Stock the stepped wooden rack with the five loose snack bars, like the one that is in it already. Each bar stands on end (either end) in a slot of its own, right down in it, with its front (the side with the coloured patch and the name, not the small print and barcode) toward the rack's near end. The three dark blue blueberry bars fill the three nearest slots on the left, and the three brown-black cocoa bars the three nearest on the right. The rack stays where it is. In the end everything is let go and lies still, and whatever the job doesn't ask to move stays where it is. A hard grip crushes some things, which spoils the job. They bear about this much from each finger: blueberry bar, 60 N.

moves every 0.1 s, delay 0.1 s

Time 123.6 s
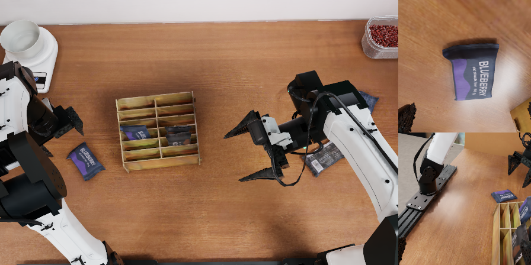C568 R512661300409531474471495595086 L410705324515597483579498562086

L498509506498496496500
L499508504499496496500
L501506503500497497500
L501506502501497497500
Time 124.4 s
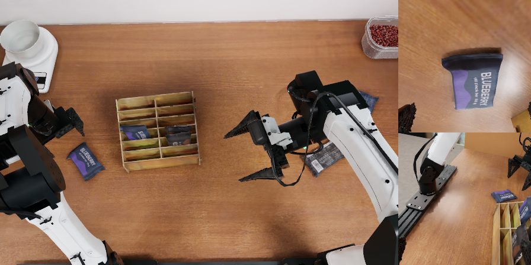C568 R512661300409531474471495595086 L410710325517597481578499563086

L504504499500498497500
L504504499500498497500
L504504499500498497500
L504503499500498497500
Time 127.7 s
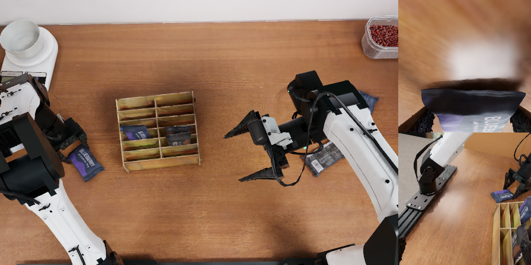C568 R512661300409531474471495595086 L412723322526592471574500567055

L503505498498501500488
L502498499
L502491499499502500490
L499472504507502503490
L496453508515502506490
L496454508514502507490
L495460510513502506490
L496475507508502504490
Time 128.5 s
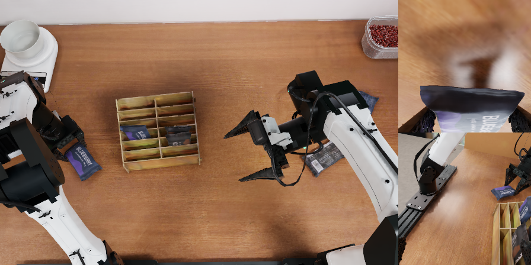C568 R512661300409531474471495595086 L412715323522595478574498567053

L497483505506502503491
L497484505505502503490
L498484504505502503490
L497484505505501503490
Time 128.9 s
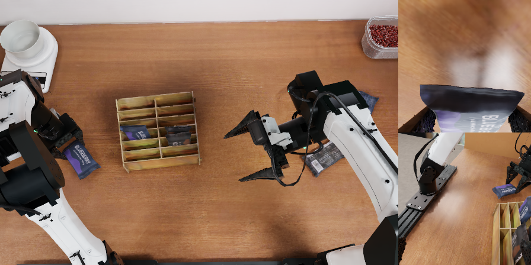C568 R512661300409531474471495595086 L412715323522595479575498567053

L498487504504501502490
L499493503
L499498502
L500499502
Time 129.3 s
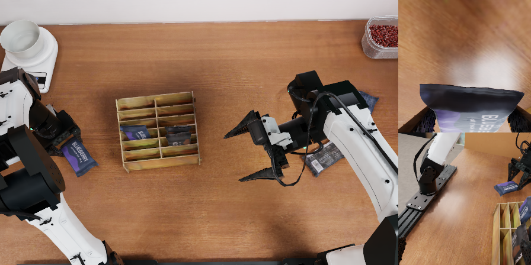C568 R512661300409531474471495595086 L412712324520596482575496566052

L500499501
L499499502
L499499502
L499499502
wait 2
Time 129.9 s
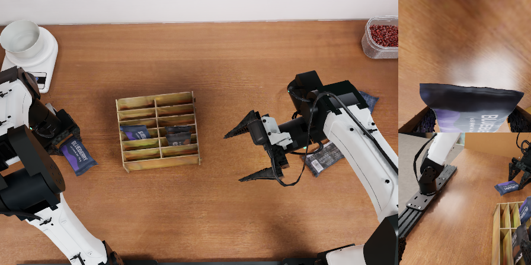C568 R512661300409531474471495595086 L411711324520596483575496566052

hold
R511505507497507497500 L508490499506504504490
R523509514493514495500 L516480499511508509490
R532513517490519493500 L522470497515511512490
R534516517489521491500 L523466496516512513490
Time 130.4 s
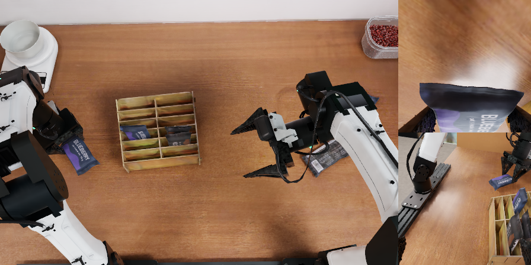C568 R518662304407532484483499598086 L416705325512599492580495560052

R533517517488521491500 L521470493515511513490
R534518517486522490500 L521474491514511514490
R534519517485522491500 L521476492514511514490
R535519517485523491500 L520476493514510514490
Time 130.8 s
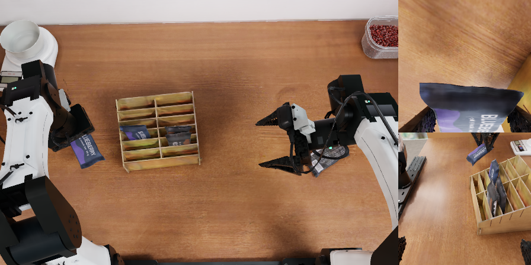C568 R529666311408539503507509599086 L424693325498599513588496547052

R535519517485523491500 L519478493515509513490
R535519517485523491500 L519480493515509513490
R535520517485523491500 L519482493516508513490
R536520517484524491500 L519483494516508512490
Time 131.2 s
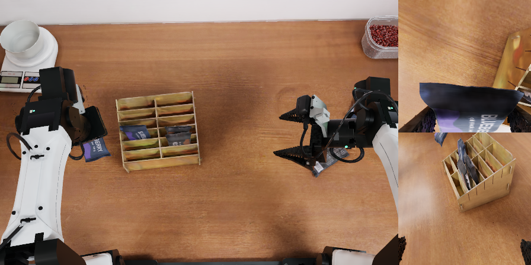C568 R540671318414547520531518593086 L432683325488593535594499535051

R536520516484524491500 L519486493517507511490
R536520516485524491500 L519488494517506510490
R537521517485525491500 L519491494518505509490
R538521517485525491500 L519493495518504508490
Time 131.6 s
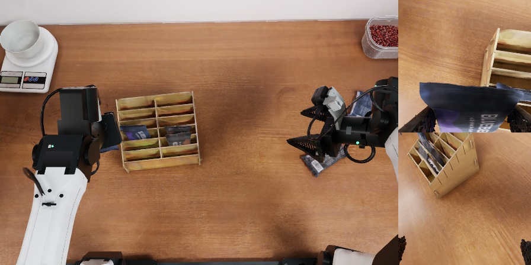C568 R552676325424556534554525580086 L441675325485579559597501524051

R538521517485525491500 L519496494519503506490
R539522517485525491500 L518497495519502505490
R540523519485526492500 L518499495519502504490
R541523520485526492500 L518499496519502504490
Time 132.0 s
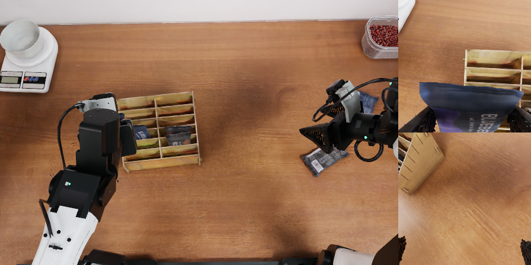C568 R562681330439566543573528562086 L451669325488560579599500515051

R542522521485527491500 L516504496518501504490
R543519523486527491500 L515508496517501505490
R545515525488527490500 L506519497510499505490
R546514525488527490500 L499527498503498505490
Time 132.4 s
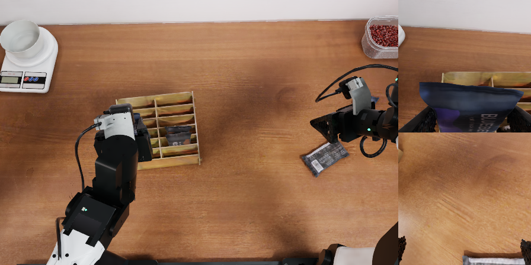C568 R573687336455576546588530538086 L459667325493539592600497509051

R546514524488527489500 L494531499499497504490
R547515525489527489500 L495530500498498503490
R547514524489527489500 L496531500497498503490
R548514523489527489500 L497532501497498503490
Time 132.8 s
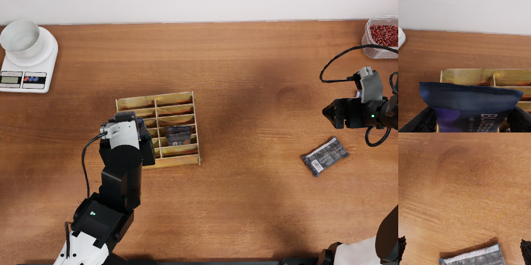C568 R584692342472585544596525512086 L458673325491537592599498510051

R548514523490528488500 L496527500497498503490
R549514522490528488500 L496521499497499503504
R549514522489528488500 L497515498497499503500
R549513522489528488500 L497514499497499502490
